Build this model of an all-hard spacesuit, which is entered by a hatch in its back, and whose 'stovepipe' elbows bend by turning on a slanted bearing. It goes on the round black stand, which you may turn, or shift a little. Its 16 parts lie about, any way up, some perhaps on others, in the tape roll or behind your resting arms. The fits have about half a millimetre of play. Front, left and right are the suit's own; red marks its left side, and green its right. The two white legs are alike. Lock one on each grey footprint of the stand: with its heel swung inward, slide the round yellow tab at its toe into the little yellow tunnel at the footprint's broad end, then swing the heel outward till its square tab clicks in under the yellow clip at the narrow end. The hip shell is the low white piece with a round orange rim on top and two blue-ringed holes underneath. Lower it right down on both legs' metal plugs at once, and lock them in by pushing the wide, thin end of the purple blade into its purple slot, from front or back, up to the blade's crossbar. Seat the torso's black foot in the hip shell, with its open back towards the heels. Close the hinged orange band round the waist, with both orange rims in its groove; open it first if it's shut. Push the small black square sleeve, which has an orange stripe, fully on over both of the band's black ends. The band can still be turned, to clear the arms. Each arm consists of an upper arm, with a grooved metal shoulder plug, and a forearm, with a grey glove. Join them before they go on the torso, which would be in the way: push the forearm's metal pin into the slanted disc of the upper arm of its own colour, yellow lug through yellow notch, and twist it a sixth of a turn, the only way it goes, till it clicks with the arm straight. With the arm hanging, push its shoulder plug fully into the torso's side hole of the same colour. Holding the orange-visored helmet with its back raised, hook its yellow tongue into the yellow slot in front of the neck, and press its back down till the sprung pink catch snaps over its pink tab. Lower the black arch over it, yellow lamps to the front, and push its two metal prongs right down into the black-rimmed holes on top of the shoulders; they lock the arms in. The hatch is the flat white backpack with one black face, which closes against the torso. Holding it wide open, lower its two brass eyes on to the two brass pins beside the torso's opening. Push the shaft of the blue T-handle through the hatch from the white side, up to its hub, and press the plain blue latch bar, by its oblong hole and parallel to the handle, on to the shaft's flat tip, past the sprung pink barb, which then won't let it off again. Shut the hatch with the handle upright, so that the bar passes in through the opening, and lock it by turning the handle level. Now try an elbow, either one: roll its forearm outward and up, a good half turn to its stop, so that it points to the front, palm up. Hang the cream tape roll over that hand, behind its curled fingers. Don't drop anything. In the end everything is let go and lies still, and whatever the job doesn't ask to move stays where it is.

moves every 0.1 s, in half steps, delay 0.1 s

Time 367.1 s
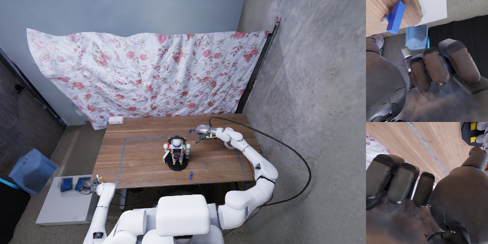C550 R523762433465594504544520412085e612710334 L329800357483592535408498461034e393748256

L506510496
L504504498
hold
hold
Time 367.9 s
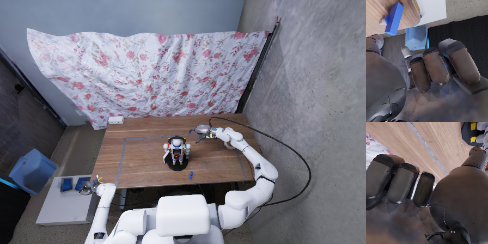C550 R523762433465594504544520412085e612710334 L330801357485593535408499461034e394749256

L498532506
L500534504
L498526504
L496522504e516516507
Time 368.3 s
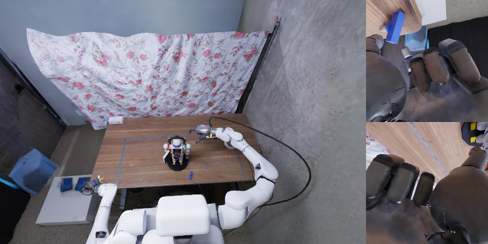C550 R523762433465594504544520412085e612710334 L330807358484593534408499460034e395751258

L496518504e516516505
L504520504
L498512504
L498512502
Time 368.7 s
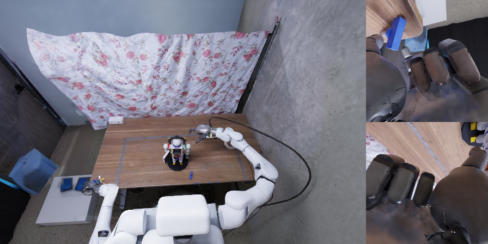C550 R523762433465594504544520412085e612710334 L329809359484593534408499460034e397752259

L496508504500500500481
L493506508500500500481
L493500508502500500487
L494498506502500500494e508508505
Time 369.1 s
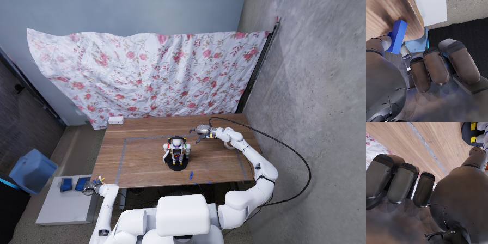C550 R523762433465594504544520412085e612710334 L329811360485592535408500460010e397753260

L496498502500498500492e508508505
L500502500500498498492
L496498500500500500492
L496498500
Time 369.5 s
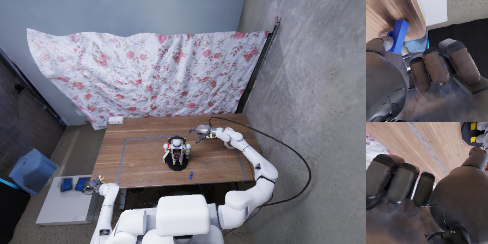C550 R523762433465594504544520412085e612710334 L329811360485592535408500460010e398753260

L496500498
hold
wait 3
R505496482484504501500 L510472503502506500493
R510492465468508500500 L522444507504514498493
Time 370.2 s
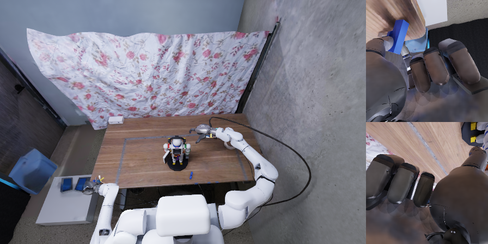C550 R524762430465593496542512410085e613710333 L330808361487592536407501463010e396751258

R509492479480504499500 L516454505504512500493
R517484479482506499500 L528466508504520498493
R531480464472510500500 L549470515506532494493
R526484478482506499500 L534474508504522498493
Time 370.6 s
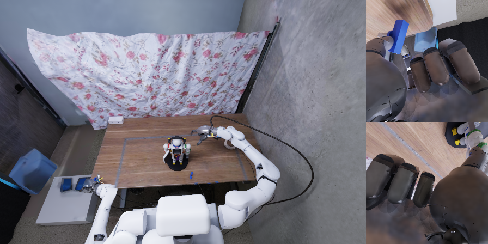C550 R527760424464592483537497407085e614707332 L336801364494591541403504477010e393746252

R533478480482508497500 L534484502502520498493
R544470469474512498500 L549482513506530496493
R539474483482510499500 L536484508504524498493
R539472483482512499500 L538490505502524498493
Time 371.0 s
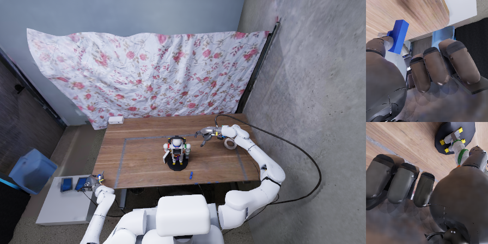C550 R534756419464589472532483407085e617703329 L343797366502590544400506493010e389737243

R548470473472516498500 L553486516506532496493
R550470479470520496500 L561484518506538496493
R535474484472522498500 L561488514504538496493e482444473
R517482487472522500500e500500498 L559488516506538496493
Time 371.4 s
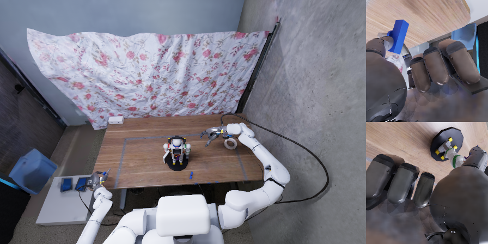C550 R543752413459581458519462409085e619700326 L356793371517587547402509519010e387729238

R509488491472522500500e496504506 L557488516506538496493
R493496489472522502500 L557490516504536496493
R487502489472524500500 L559486518504536498493
R479500489474524502500 L561484522504536496493
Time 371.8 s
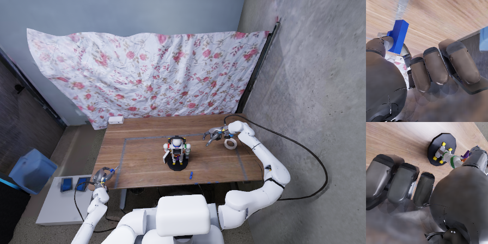C550 R544751411451571450503444417085e619700327 L369790375532584544412510546009e384722237

R473500488476524502500 L559484522504536496493
R482502493486514501500 L531490512504522498493
R479500489486514503500 L533490514504522498493
R475500484480524505500 L551486519504530498493
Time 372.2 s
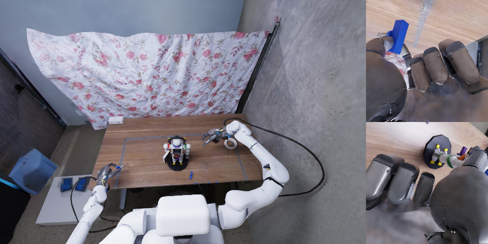C550 R540752409442562448493432427085e618700328 L379787379542582539423510563009e381719240

R481500487486516501500 L539486517504522498493
R479498483488514501505 L537488517502522498493
R472496476484522505505 L553486520502530496493
R479498479488516503500e500514494 L541482519504522496493
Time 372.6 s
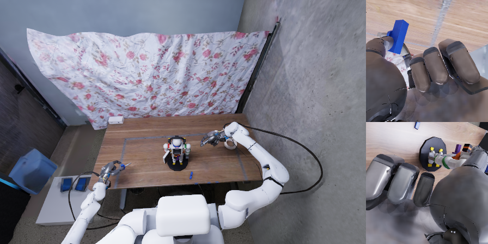C550 R535751405432554450485423438088e618700328 L389784382551580531438510578009e379718245

R482502477488516503500e501518492 L539484519504522498493
R468500470483522509500 L555482520504530496493
R476502474488516505500 L543482519504522496493
R478504474488516505500 L539482521502522498493
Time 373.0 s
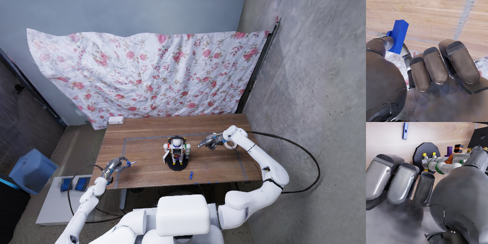C550 R530752400425547454480417448088e618702327 L398780386557578524452508587009e376718253

R466502470483524509500 L555480522502530498493
R476506474488516505500 L543478521504524498493e495516540
R474506476490516505500 L541480519504524496493e499524540
R460506469485524511500 L553474524504528494493
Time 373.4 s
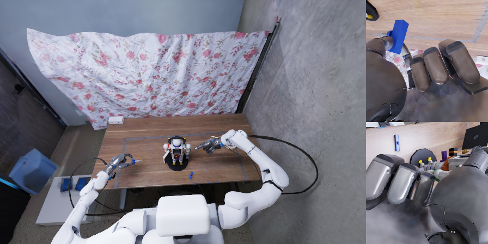C550 R524752395416537462479411460088e619705325 L408777388562577514469508595009e375719262

R470508474489516507500 L542474525504522498493
R471514478489516507500 L541476523504524498493e503526550
R454512471485522513500 L553476522504530496493e510544563
R466514476487516509500 L542472527506522494493
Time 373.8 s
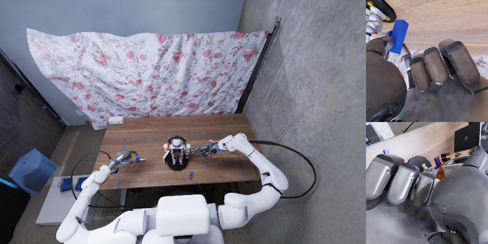C550 R515752389408526471482406473088e619709322 L418773391565576502489507599009e375723272

R465518478487518507500e507504484 L542466531506522494493
R448516474485524513500e507508480 L554468530504530494493
R462522473489514509500 L542472527504522496493
R460524475489512509500 L540468529506520496493
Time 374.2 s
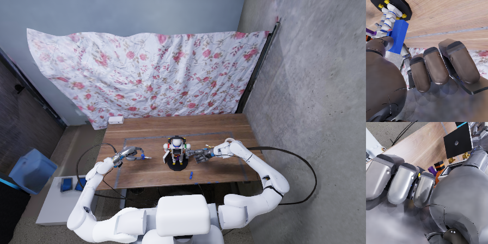C550 R507755385403517481486403483088e620712319 L426768396567574492506504600009e378729285

R445518478485518513500 L549470523504528496493
R446518472485514511500 L546472525504524494493
R441520476489512511500e482554497 L542468527504520494493
R435516484491514511500e476566500 L545472521504522496493
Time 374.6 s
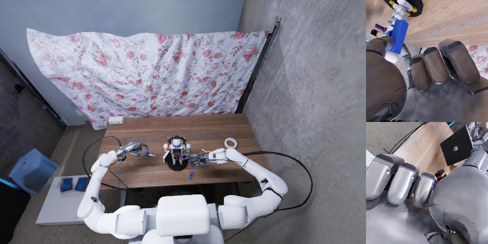C550 R497758382401509492491401492088e619718318 L434764398566573482523503597009e382733298

R433512479489512513500 L547474519504522496493
R449508485491506509500 L535478518504516496493
R459506489494504506500 L533484510502512496493
R464504498 L534490502502510496493
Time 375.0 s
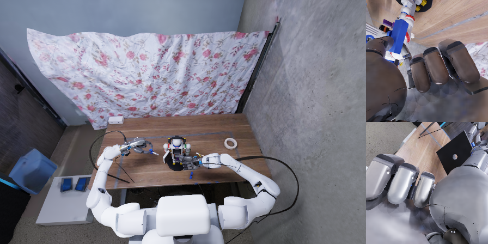C550 R487760380400503499497400498088e614727319 L442760400565572475535501594009e387735308

R466500498500500504500 L532492498502508498493
R474500500 L526494500500506498493
R480500503498502502500 L522494499500506498493
R482500503 L522494499500506498493
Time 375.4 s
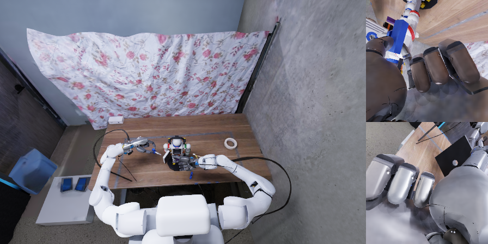C550 R482761380400502499498400499088e611730320 L446760400564572473540500592009e389735311

R482500503e495496512 L520494499500506498493
R484500503500502502500e497494512 L518494499
R486500503 L518496499502504498493
R490500499 L514496499
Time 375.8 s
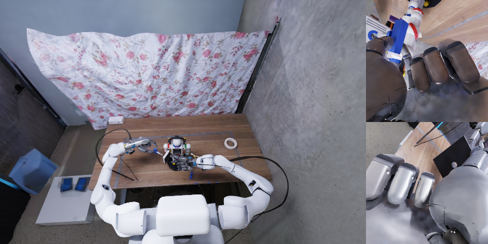C550 R479761380400501500499400499088e610731322 L449759400564572471542499591009e390736312

R494498500 L510496501
L506498502
L506498500
L504498500
L504498500
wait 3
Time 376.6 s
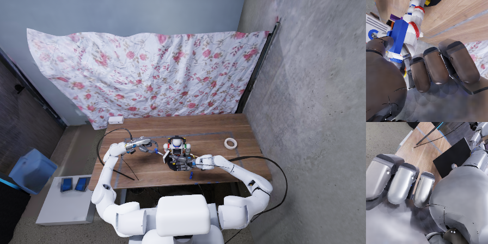C550 R478761380400501501499400499088e608732323 L450759400564571471543498590009e390736313

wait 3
R482498501
R468498500
R468496498
R474498500
R478500502e491494517
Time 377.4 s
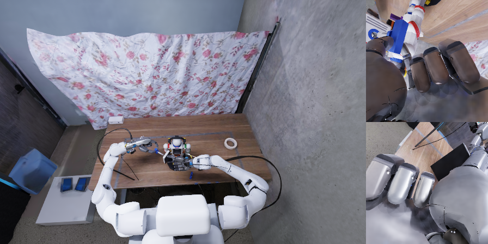C550 R473761380400501500499400499088e606734326 L450759400564571471543498590009e390736313

R482500501e497488518
R486500499
R488500499
R488500499
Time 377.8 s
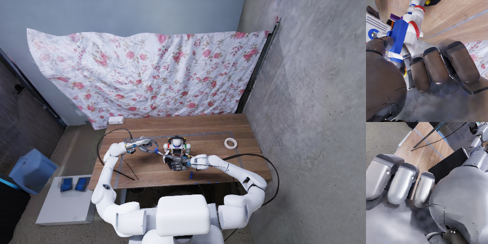C550 R469761380400501500499400499088e604733328 L450759400564571471543498590009e390736313

R496502504500500502488
R501502508500500502488e507482509
R504504506500500500486e509478511
R506504504500500498491
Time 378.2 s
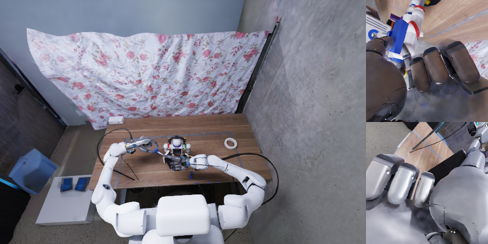C550 R468760381400499500501400499077e604732329 L450759400564571471543498590009e390736313

R504504502500500498460
R504504502500502500460
R504504504500502500460
R504504502
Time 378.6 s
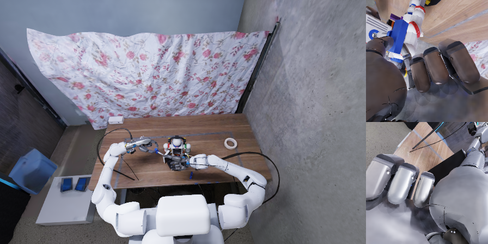C550 R468760381400499500501400499077e604731330 L450759400564571471543498590009e390736312

R504504502
R504504502
R504504502
R502502502
hold
R502504502
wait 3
L504498498500498502493
L510496495500494502493
L507498492500492502493
L501502492
